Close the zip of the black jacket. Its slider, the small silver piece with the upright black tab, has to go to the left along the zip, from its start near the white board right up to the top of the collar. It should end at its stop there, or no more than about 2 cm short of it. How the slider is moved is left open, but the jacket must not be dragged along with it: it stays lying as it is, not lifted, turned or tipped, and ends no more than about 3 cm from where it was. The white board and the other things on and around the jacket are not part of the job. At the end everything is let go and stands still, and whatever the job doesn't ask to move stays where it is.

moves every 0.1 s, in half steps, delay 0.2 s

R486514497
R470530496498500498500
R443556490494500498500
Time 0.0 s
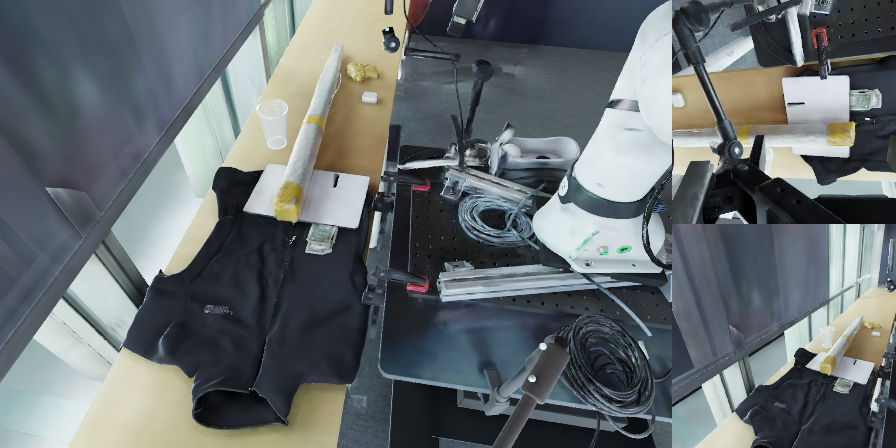C550 R547568406491596526466521408088e664507347

R421578485492502497500
R396602479490502495489
R380620476488502493489
R370632474486504493482
R366636475483504491490
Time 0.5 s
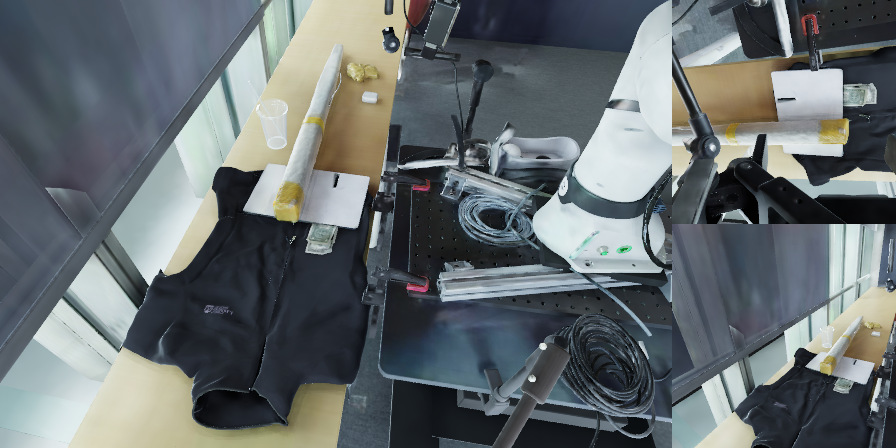C550 R534581404491597523467519407077e652498352

R364636475483504491482
R362636477483504491490
R362638477484504493482
R362642477484504493490
R366646479484504493482
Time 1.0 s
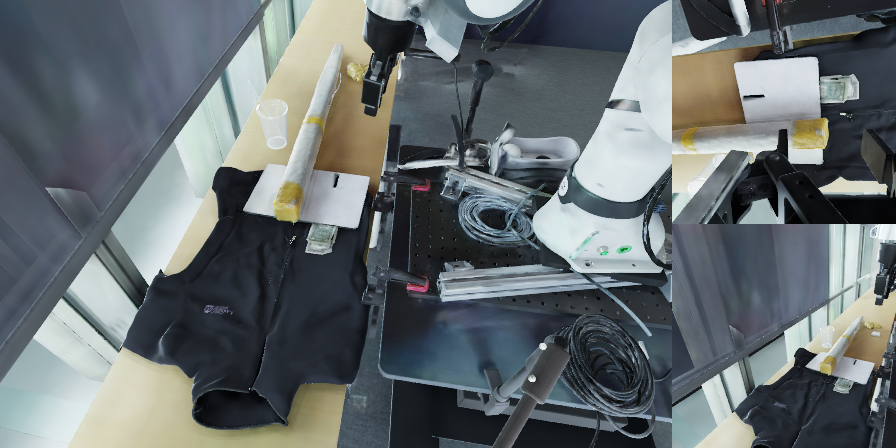C550 R513606400494599516468513406056e619486364

R368648481486504493490
R373654484486504493484
R375656486488504493492
R383662488488504493494
R387664489488504495500
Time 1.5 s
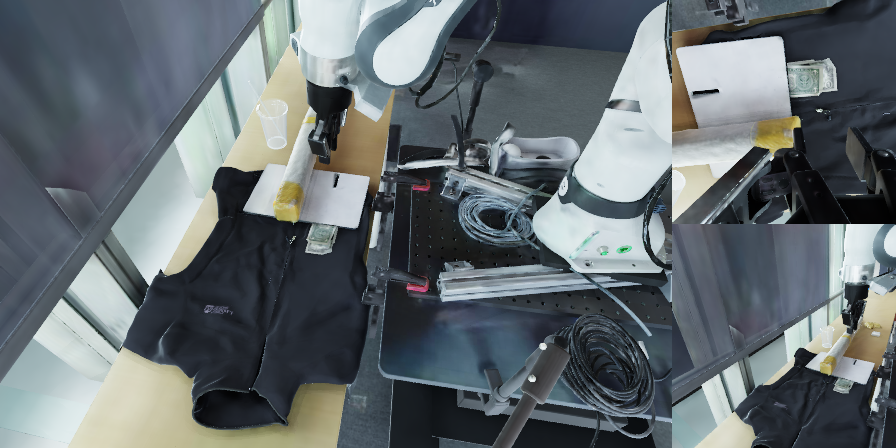C550 R493632397498600506467505406030e583491376

R399660493492502497500
R409656494494502498500
R428636497
R442620502
R456592507
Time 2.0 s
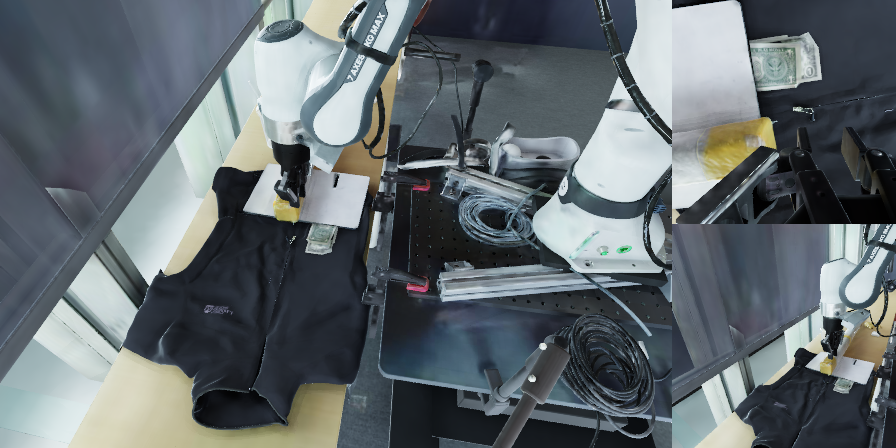C550 R479660394500600499466499406030e558508385

R467572510
R475548510
R479532509
R483516509
R487506509
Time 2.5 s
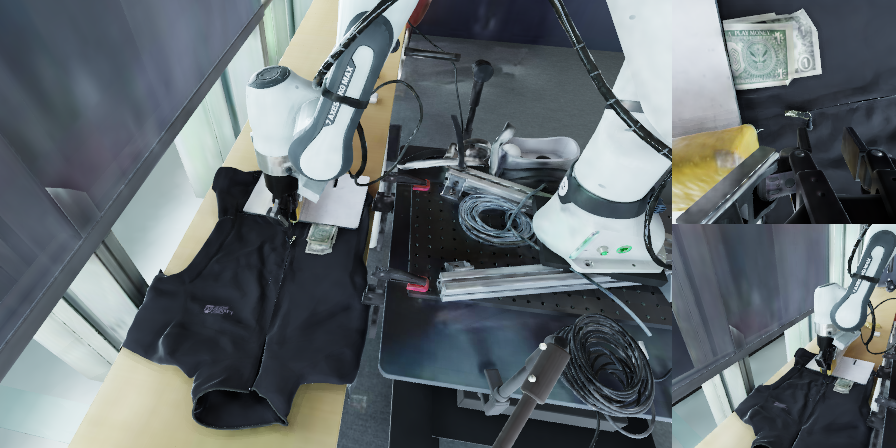C550 R475674394500600498466498406030e548520387

R491502509
R493500509
R493500509
R493500509
R495500508
R495500508
R494500506
R494500506
R494500506
R495500508
R495500508
R496502506
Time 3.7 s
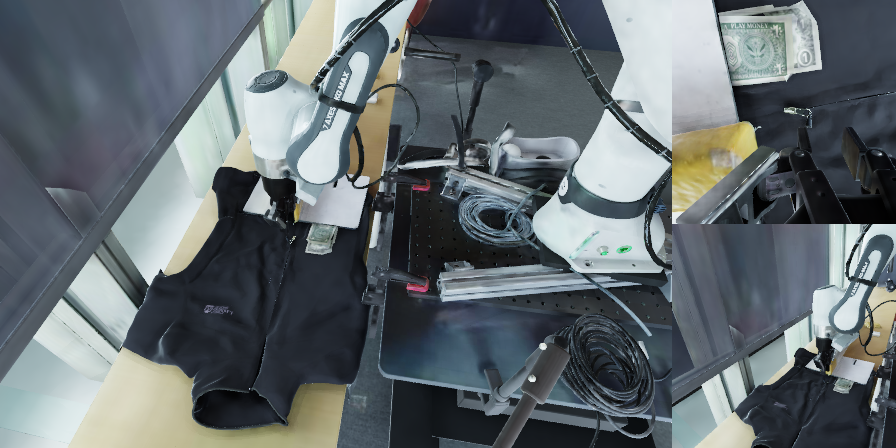C550 R473675394500600498466498406030e547521387

R496502504
R496502504
R496502504
R496502506
R496502506
R496502504
R498500502
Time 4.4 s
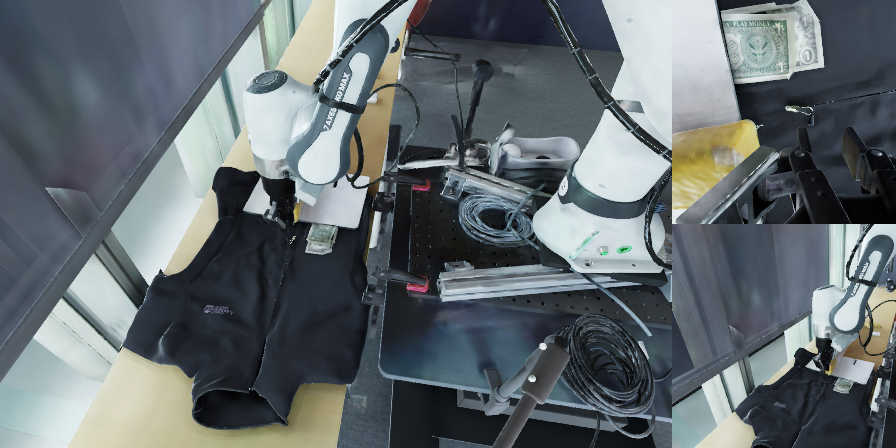C550 R473675394500600499466499406030e547521387

hold
hold
hold
hold
hold
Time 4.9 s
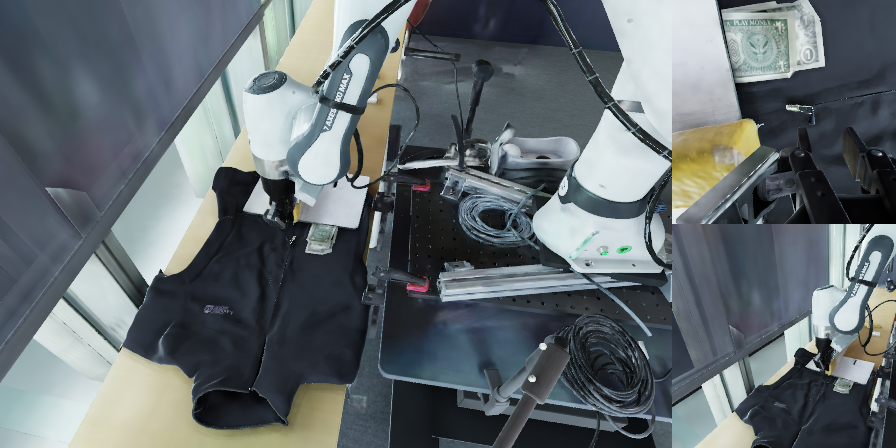C550 R473675394500600499466500406030e547521387

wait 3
R500516502
R500532502
R500546502
R498552502
R496548502
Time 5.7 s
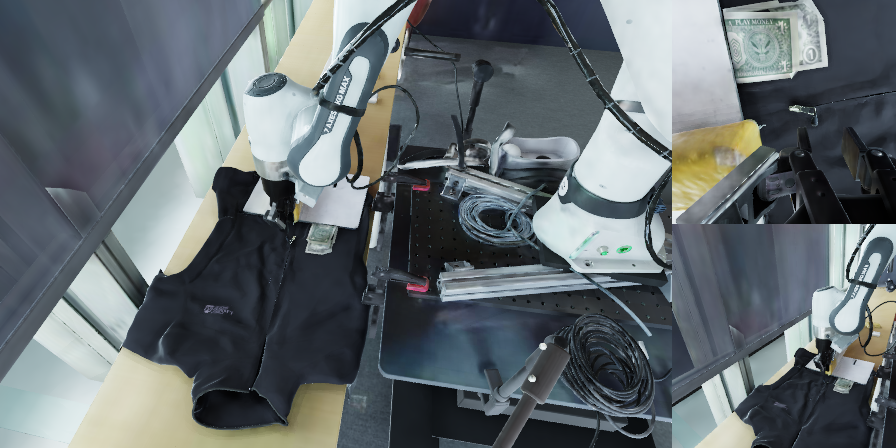C550 R473678395500600500466500406030e546523387

R494536500
R494528500
R494522500
R496520500
R496520500
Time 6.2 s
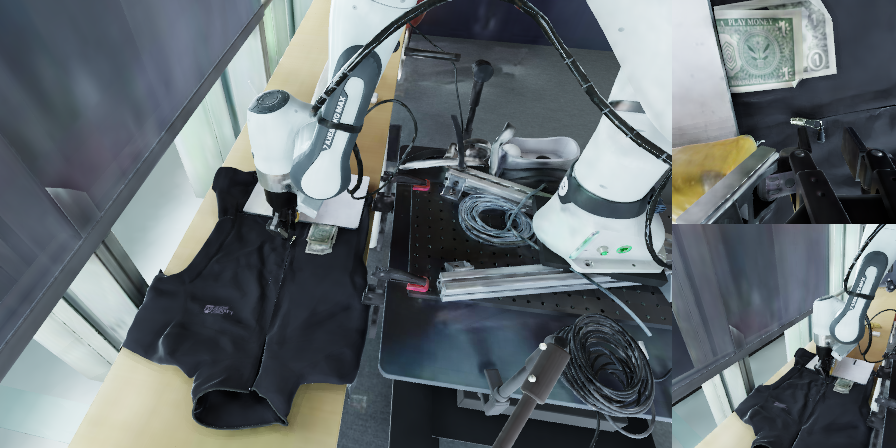C550 R474685395500600500466500406030e543528387

R496520500
R496520500
R496514500
R498510500
R498504500
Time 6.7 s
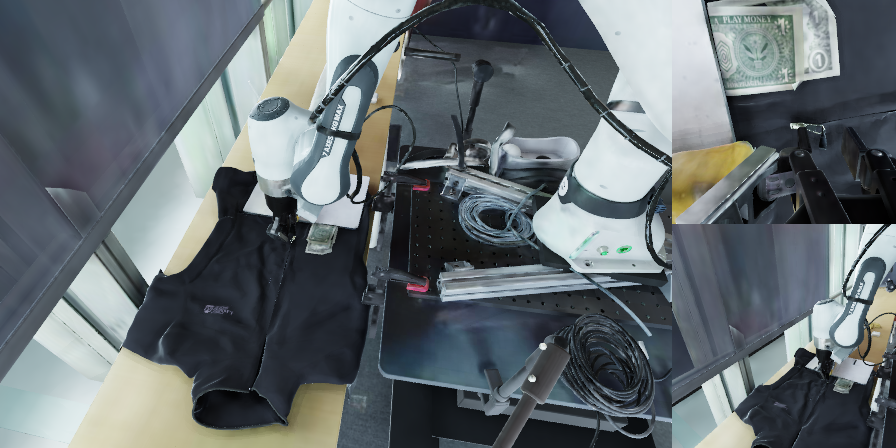C550 R473688395500600500466500406030e541531387

hold
hold
hold
R498500500500500500470
R500500500500500500470
R500500500500500500473
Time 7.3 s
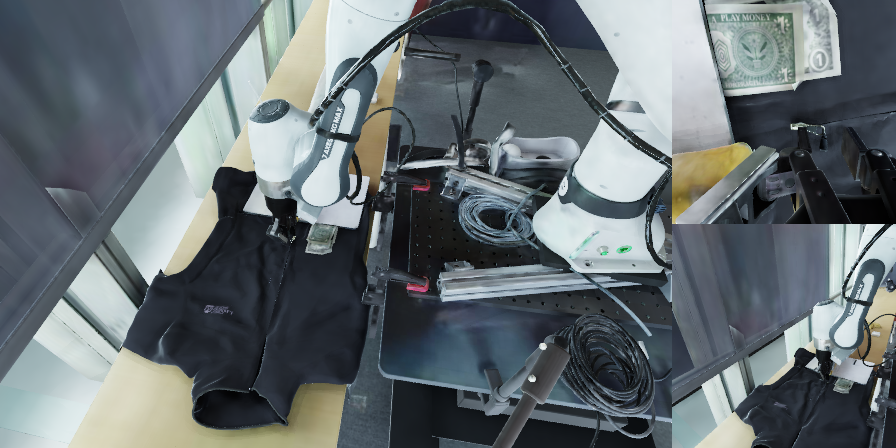C550 R473688395500600500466500406027e541531387

R500502500500500500483
R500502500500500500492
R500502500500500500495
R500502500500500500495
R500502500500500500495
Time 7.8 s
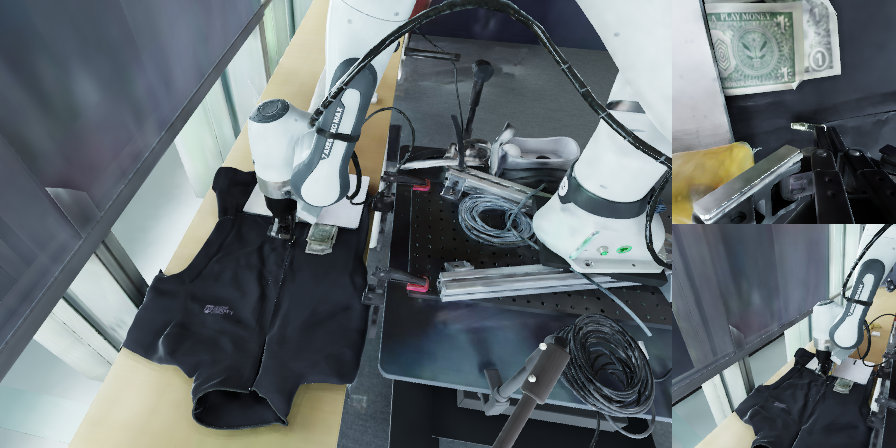C550 R473688395500600500466500406005e541531387

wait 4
R499500490
R499500482
R495498458
R492498438
R488496411
R487496391
R484496379
R484496375
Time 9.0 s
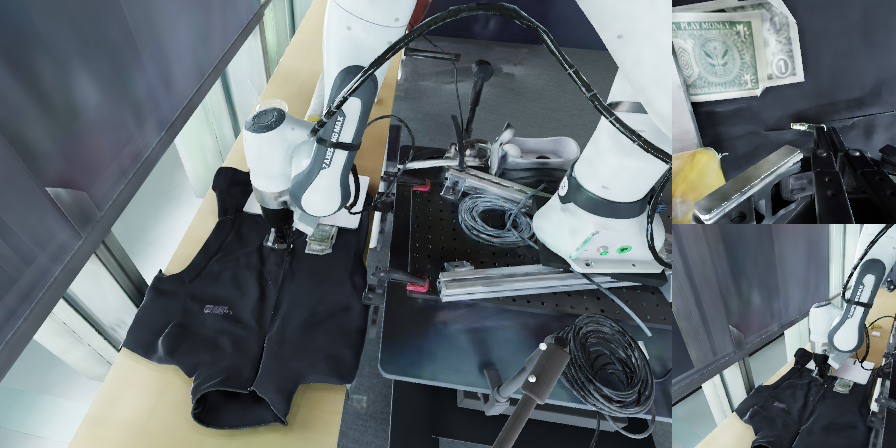C550 R471688384500600500466500406005e540531381

R484496377
R484496381
R484496383
R486496385
R486496385500504494495
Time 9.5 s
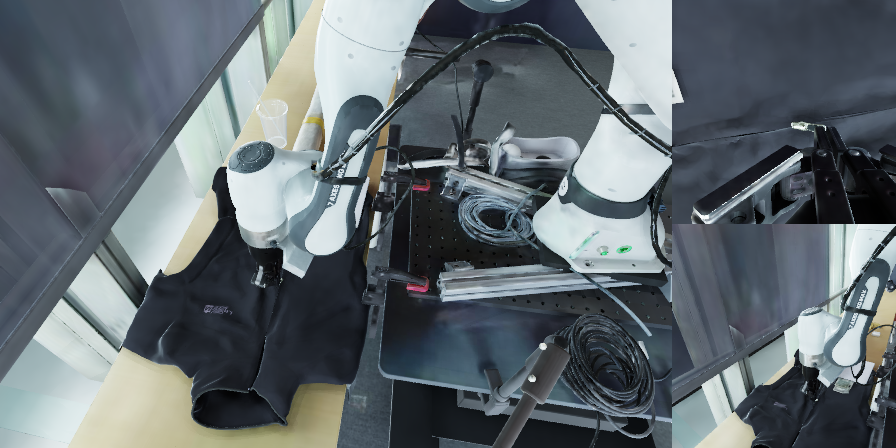C550 R467687360498600500467500406005e539532369

R484496383500504494495
R484496381500504494495
R484496381500504494495
R484496381500504494495
R484496381500504494495
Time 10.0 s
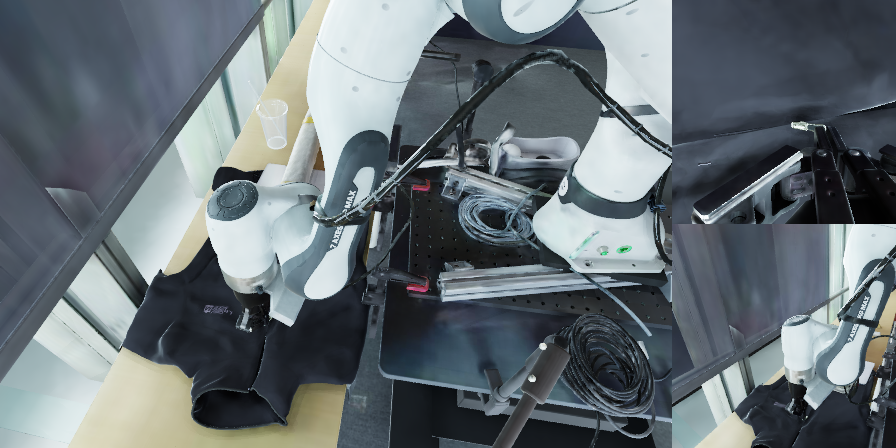C550 R464686337498600501467500406005e539534357

R487496391500504494495
R487498399500504494495
R490498414499504492495
R491498426497504492495
R494500442497504492495
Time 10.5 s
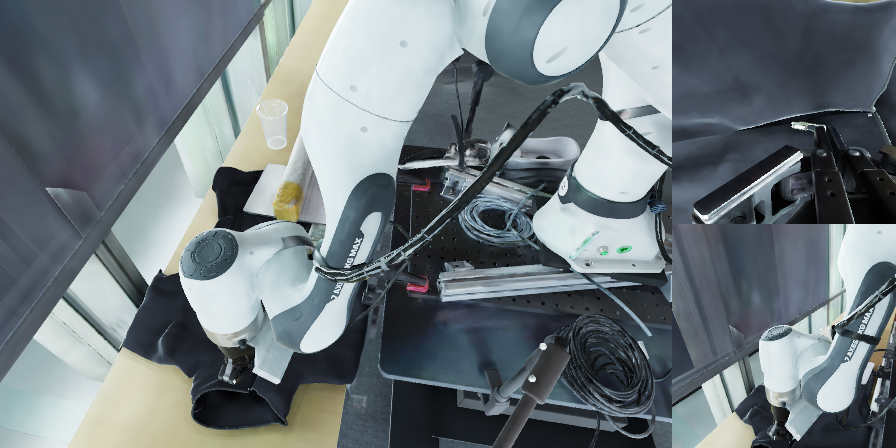C550 R461685316497600501467500406005e539538348

R497500452497504492495
R498500466497504492495
R498500474497504492495
R501502484498504494495
R501502490498504494495
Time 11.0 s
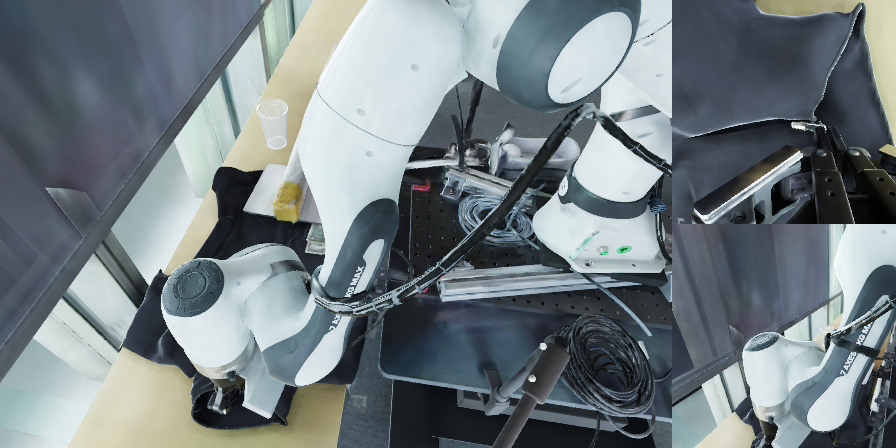C550 R460685307498600502467501406005e539540343

R501502490498502494495
R501502490498502494495
R501502490498502494495
R501502490498502494495
R501502490496502494495
R501502490496502496495
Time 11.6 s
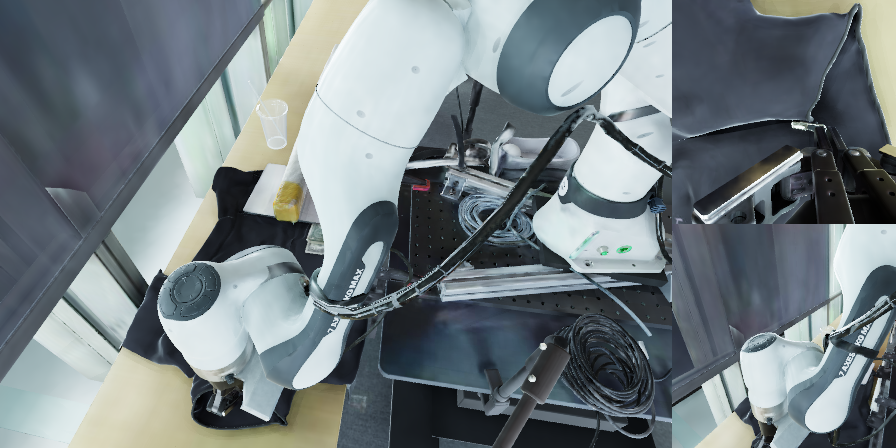C550 R460685307498600502467501406005e539541343

R501502490
R501502490
R501502490
R501502490
R501502490
R501502490
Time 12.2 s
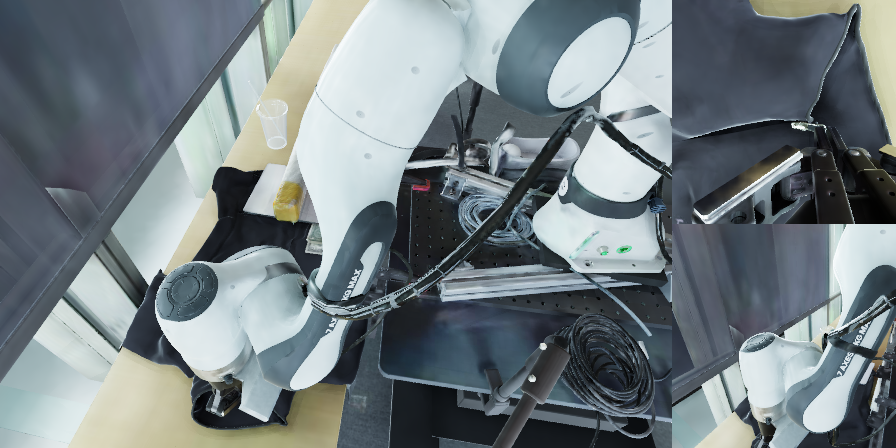C550 R460685307499600502465501406005e539541343

R501502490
R501502490
R501502490
R501502490498498498525
R501502490498498498525
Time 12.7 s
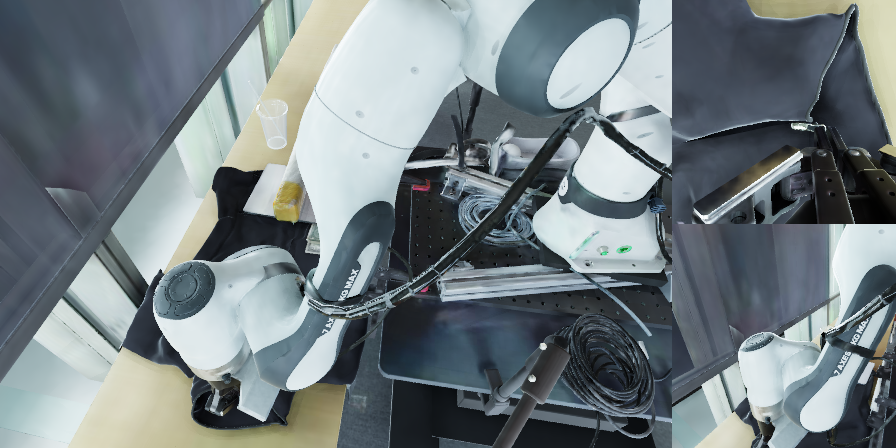C550 R460685307500600501465501406005e539541343

R501502490498498498523
R504498498500498498514
R506494502500498498505
R506492506
R506490506
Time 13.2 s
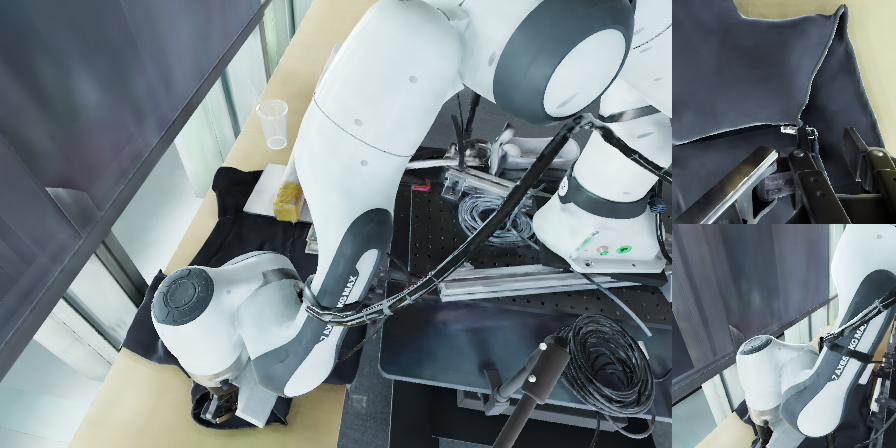C550 R459686305500600500465500407031e539543342

R506492506
R508492505
R509492507
R509492507
R509492507
R509476507
R509462507
R509432507500498498515
R511404507500498498515
R517378509500498496532
R525362512502496496523
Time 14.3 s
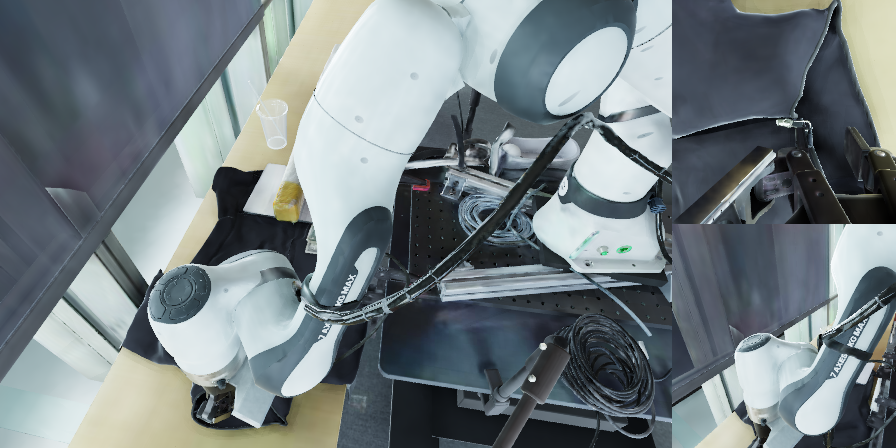C550 R457682305498600500464499407042e540540343

R531372516502496494540
R535386520502496494537
R537424522502498494528
R535454522500498494520
R535476520500498494511
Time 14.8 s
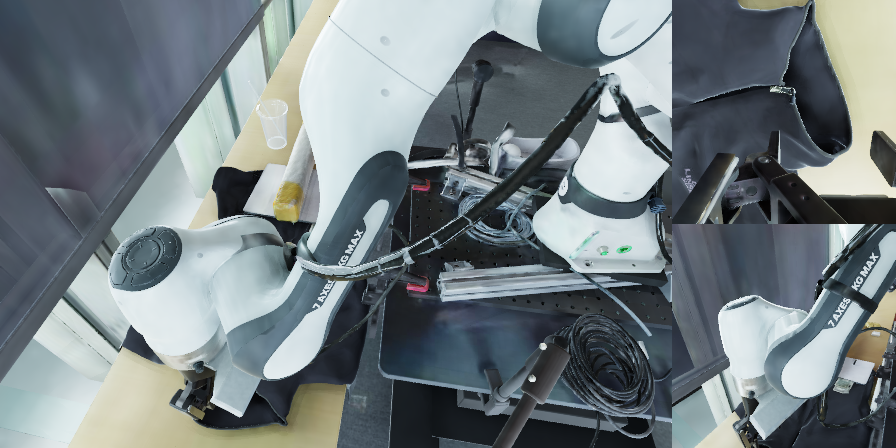C550 R455663303498600500465500406078e544530344

R531486520
R529486518
R525484516
R523482515
R523482515
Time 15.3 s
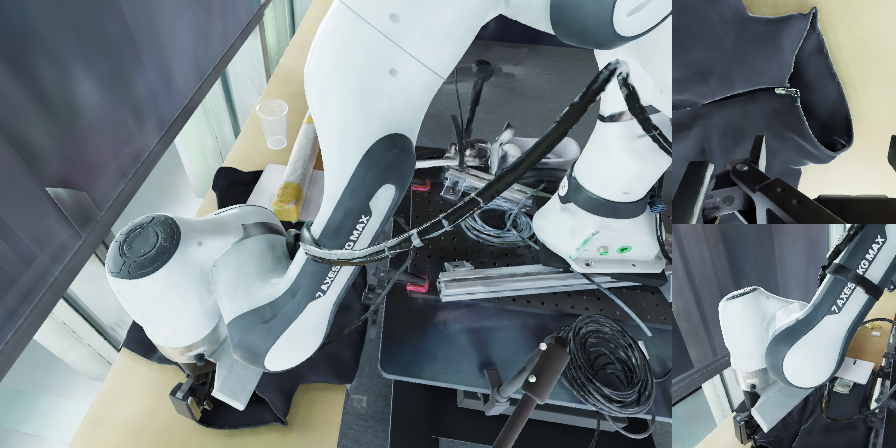C550 R457662304499600500464500407089e545527345

R523482515
R523482515
R523482515
R523482515
R521482515
R517486511
R512490507
R506496502
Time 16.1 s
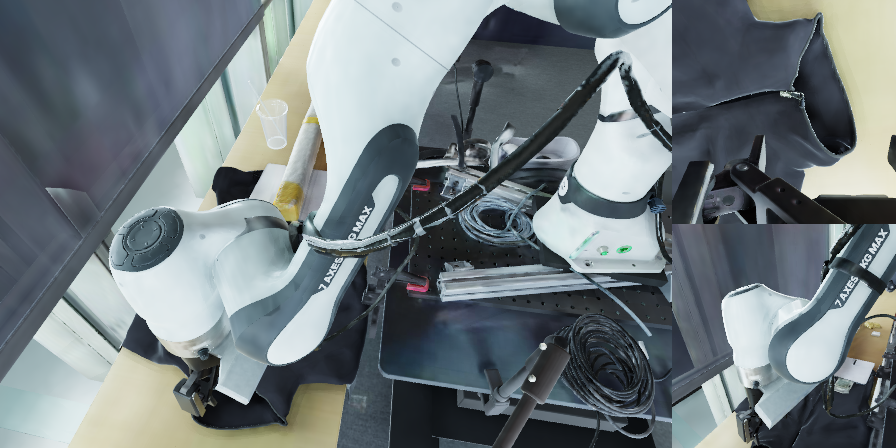C550 R459660306500600500465500406089e546526346

hold
R500504498
R500504498
R498504498
R498504498
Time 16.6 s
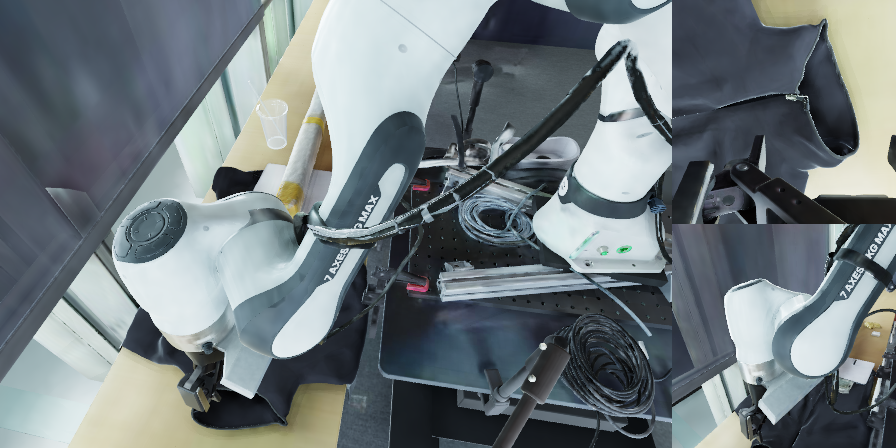C550 R460660306501600500465500406089e546524346

R496504498
R496504498
R496504498
R496504498
R496504498
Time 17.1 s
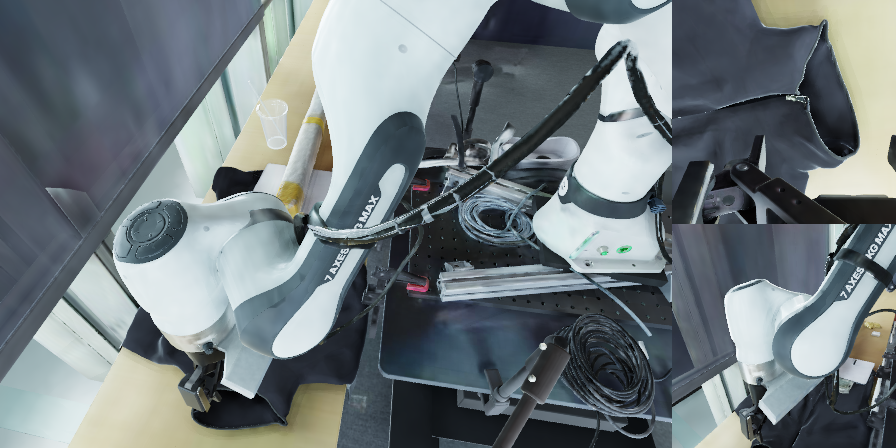C550 R460660306501600500466500406089e546524346

R496504498
R496504498
R496504498
R496504498
R496504498
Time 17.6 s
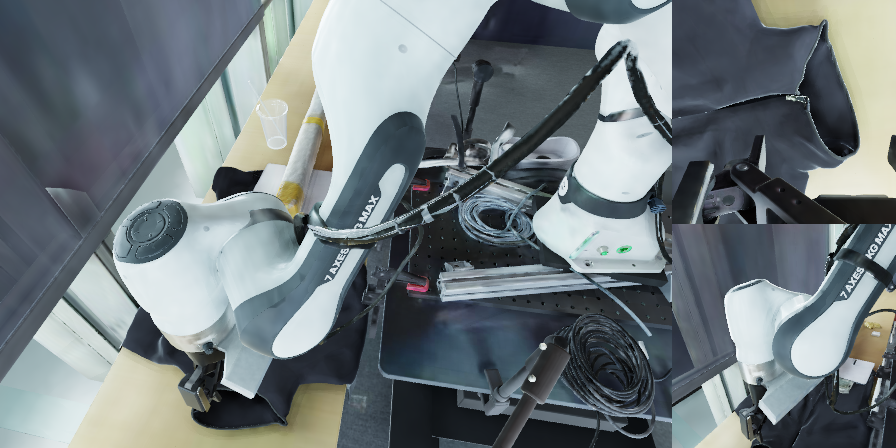C550 R460660306501600500466500406089e546524346

R496504498
R496504498
R496504498
R496504498
R496502498
done
